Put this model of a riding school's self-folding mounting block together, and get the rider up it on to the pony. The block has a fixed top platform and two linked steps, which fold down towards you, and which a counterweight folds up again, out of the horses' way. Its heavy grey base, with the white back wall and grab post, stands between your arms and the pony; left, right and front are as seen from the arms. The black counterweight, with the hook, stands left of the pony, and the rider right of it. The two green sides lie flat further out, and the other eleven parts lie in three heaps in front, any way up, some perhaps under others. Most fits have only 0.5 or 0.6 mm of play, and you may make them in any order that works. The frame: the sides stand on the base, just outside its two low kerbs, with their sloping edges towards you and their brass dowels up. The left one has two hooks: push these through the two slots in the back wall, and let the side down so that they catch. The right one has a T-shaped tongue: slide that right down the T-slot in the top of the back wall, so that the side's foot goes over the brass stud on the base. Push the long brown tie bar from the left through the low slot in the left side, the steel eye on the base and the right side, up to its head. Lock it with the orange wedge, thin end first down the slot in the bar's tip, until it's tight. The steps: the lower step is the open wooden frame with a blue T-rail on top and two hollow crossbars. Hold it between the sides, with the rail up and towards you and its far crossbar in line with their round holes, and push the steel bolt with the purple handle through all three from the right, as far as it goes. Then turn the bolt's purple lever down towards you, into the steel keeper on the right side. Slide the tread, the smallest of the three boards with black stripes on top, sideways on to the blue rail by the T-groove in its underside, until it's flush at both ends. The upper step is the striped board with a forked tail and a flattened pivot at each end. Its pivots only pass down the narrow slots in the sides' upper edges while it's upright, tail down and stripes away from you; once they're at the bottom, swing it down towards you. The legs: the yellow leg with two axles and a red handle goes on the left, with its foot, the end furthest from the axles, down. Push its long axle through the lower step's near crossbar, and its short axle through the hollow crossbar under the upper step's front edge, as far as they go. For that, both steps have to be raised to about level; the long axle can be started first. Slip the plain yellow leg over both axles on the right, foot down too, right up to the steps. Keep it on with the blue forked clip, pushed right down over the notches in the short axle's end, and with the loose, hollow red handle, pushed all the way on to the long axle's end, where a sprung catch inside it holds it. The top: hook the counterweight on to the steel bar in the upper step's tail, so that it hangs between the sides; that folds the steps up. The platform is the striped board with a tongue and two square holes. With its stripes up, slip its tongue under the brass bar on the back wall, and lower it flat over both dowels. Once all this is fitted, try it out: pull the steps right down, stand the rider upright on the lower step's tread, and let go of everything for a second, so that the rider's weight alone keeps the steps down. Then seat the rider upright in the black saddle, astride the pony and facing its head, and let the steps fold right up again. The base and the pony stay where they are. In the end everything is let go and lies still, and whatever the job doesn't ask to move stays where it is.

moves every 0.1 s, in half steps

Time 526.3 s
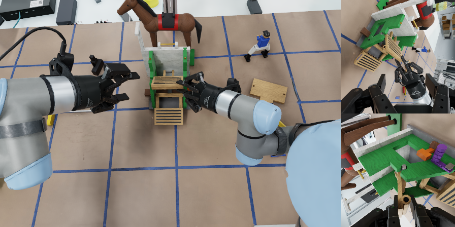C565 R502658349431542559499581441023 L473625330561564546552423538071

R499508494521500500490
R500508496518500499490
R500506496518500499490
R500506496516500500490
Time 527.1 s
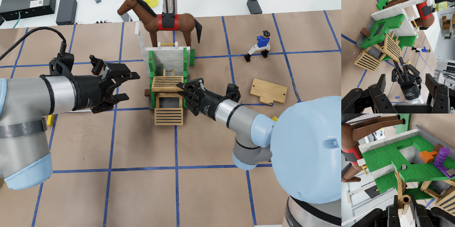C565 R502660348431533564499589454023 L473625330561564546552423538071

R498506497513500499490
R498506497513500499490
R498506497513500499490
R499506498513500499490
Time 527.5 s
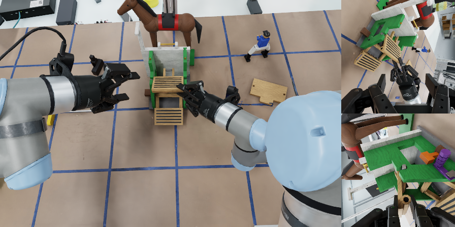C565 R502660348431530566499591459023 L473625330561564546552423538071

R499506498513500499490
R499506498513500499490
R499504498510500501490
R499502498507500501490
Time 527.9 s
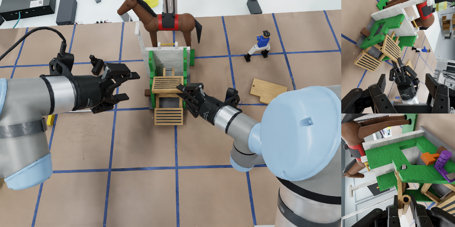C565 R502661348431526567500593464023 L473625330561564546552423538071

hold
hold
hold
hold
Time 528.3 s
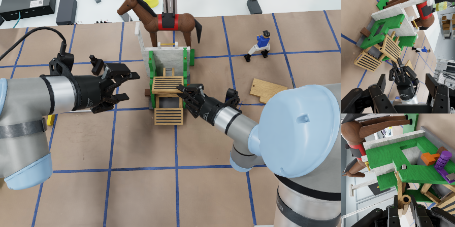C565 R502661347431525568499594465023 L473625330561564546552423538071

hold
L497502502496496498500
L483510507485488494500
L462520514472474486500
L437534519454458480500
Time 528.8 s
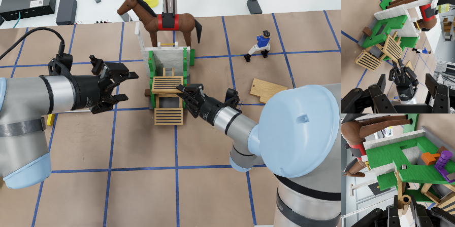C565 R502661347431525568499594465023 L472626330561565546548424544071

L415546525439442473500
L395556525427428468500
L382562523418416464500
L375566518414410461500
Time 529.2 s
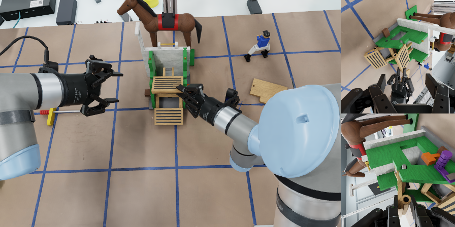C565 R502661347431525568499594465023 L460632333557570543523436574071

L373564512413408460500
L379560506417410462500
L390554500423418465500
L407544498435430470500
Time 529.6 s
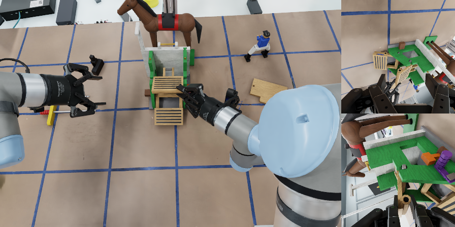C565 R502661347431525568499594465023 L446639334554575538483465592071

L432534497450446477500
L455522498469464485500
L474512499482478492500
L486506499491490496500
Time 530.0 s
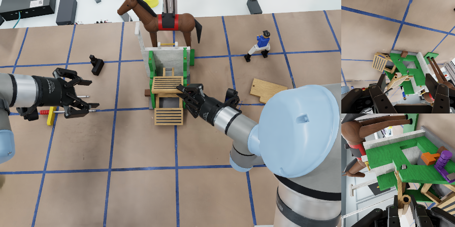C565 R502661347431525568499594465023 L440642334553577535465482592071

L493504499495494498500
L496502500
hold
hold
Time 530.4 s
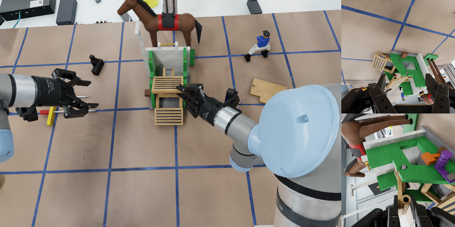C565 R502661347431525568499594465023 L439642334553577535463484592071

L497502502
L491504505495496498500
L484506509491488496500
L474510515482480492500
L462514519475472489500
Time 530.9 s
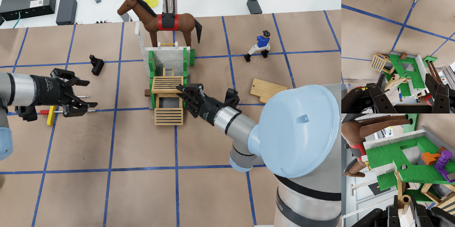C565 R502661347431525568499594465023 L437643335553578534459488591071

L452520525469464485500
L441524529461454483500
L432528534454446480500
L421534535448440477500
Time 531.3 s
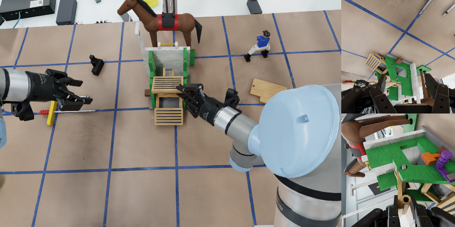C565 R502661347431525568499594465023 L431646338552579531444504583071

L413538538442432475500
L404542538437426474500
L397546537431422472500
L392550536429416471500
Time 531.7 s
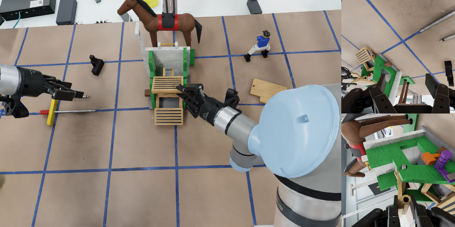C565 R502661347431525568499594465023 L420651343552581526424530558071

L385554533426414471500
L381556528423410470500
L379560525420408472500
L376562520417406471500
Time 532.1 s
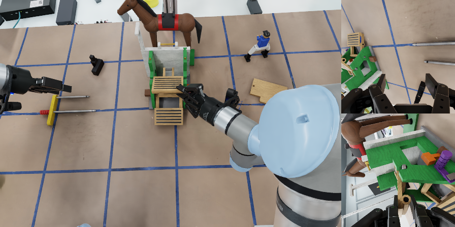C565 R502661347431525568499594465023 L406657347554582520416552515071

L375564515417406471500
L375564511416406474500
L378564507416406474500
L379564502417408476500
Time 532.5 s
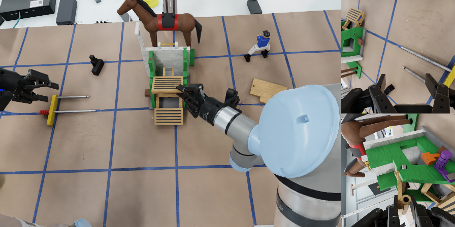C565 R502661347431525568499594465023 L391665348557581513427557463071

L383564497418412477500
L388562492421414478500
L393562489424418479500
L398558486426422480500
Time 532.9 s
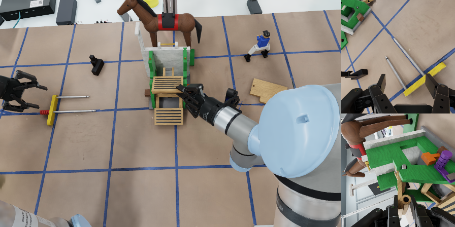C565 R502661347431525568499594465023 L378672348561579508452544424071

L406556484430428482500
L412552483433434483500
L421548483438440484500
L430544482444446486500
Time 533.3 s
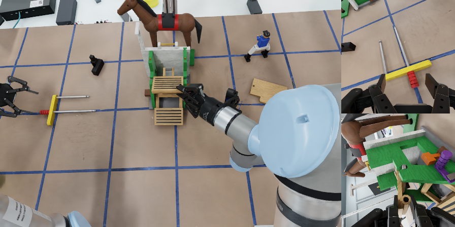C565 R502661347431525568499594465023 L367678346565576504480522405071

L440538483452454488500
L450532485458462491500
L461526488468470493500
L472518491476478495500
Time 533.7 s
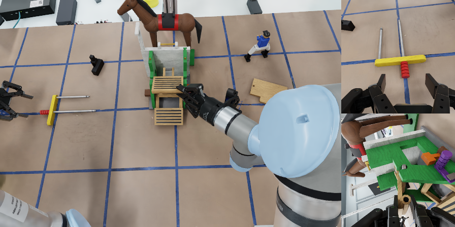C565 R502661347431525568499594465023 L361682344567574502497505400071

L483512494485486497500
L489508497492492498500
L495504498495496498500
L497502499
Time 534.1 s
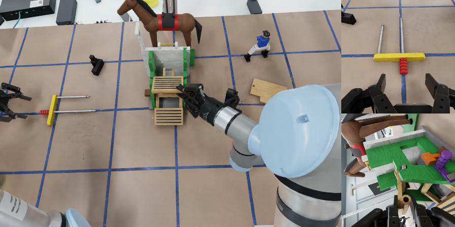C565 R502661347431525568499594465023 L359683344568573501502500400071

hold
hold
hold
hold
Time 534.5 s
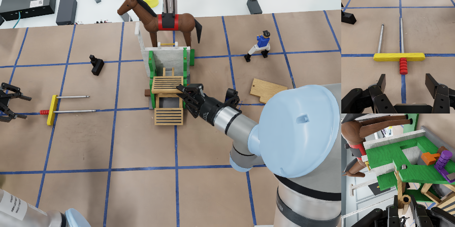C565 R502661347431525568499594465023 L359683344568573501502499400071

L506510499500500500463
L514516501500500500463
L521522500500500500463
L528524500
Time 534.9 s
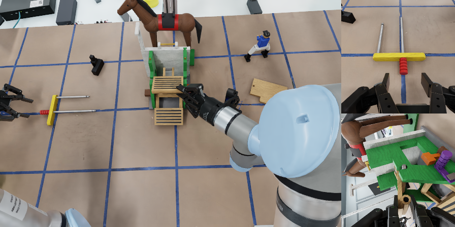C565 R502661347431525568499594465023 L360685344568573501502499400051

L526520501500500500476
L523520501500500500490
L522520502
L521520500
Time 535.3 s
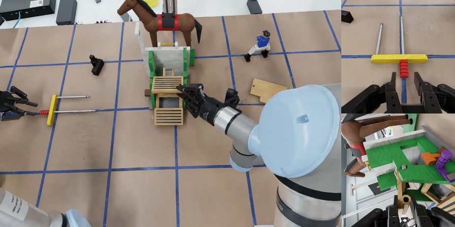C565 R502661347431525568499594465023 L363687344568573501502499400034

L521518500
L519518501
L518516499
L516514500
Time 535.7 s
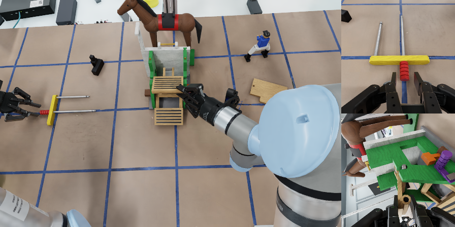C565 R502661347431525568499594465023 L365689344568573501502499400034

L514512501
L514512501
L512510500
L512510500
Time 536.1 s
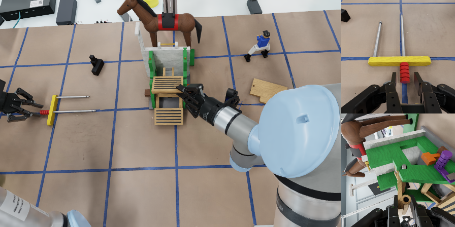C565 R502661347431525568499594465023 L366690344568573501502499400034

L511508499
L509508500
L509508500
L509508500
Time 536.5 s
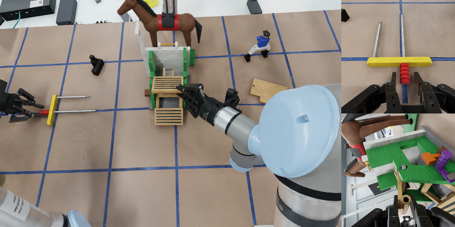C565 R502661347431525568499594465023 L367691344568573501502499400034

L509508500
L509508500
L509506500
L510506501
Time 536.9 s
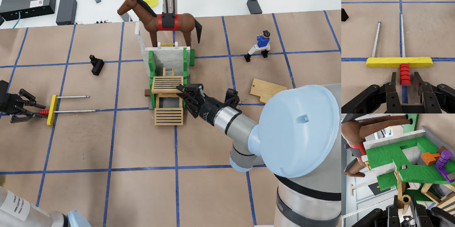C565 R502661347431525568499594465023 L367692344568573501502499400034

L510506501
L510506501
L509508500
L507506501
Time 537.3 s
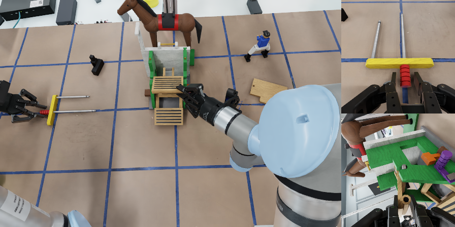C565 R502661347431525568499594465023 L368693344568573501502499400034

L504504500
L504502500
hold
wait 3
L503500501500502500466
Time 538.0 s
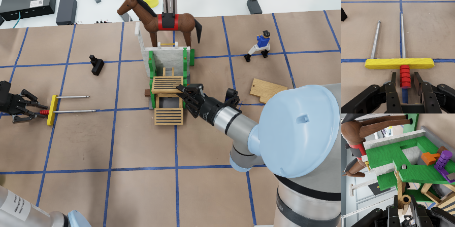C565 R502661347431525568499594465023 L369693344568573501502499400034

L503500501500502500466
L500500500500502500466
hold
L498500501500500500479
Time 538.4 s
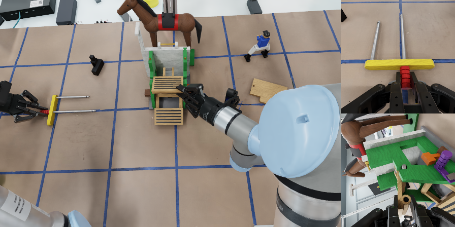C565 R502661347431525568499594465023 L369693344568573500501499400020

L498500501500500500480
L498500501500500500480
L498500501500500500480
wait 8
L499488498
L499476498
L499464498
L500454500
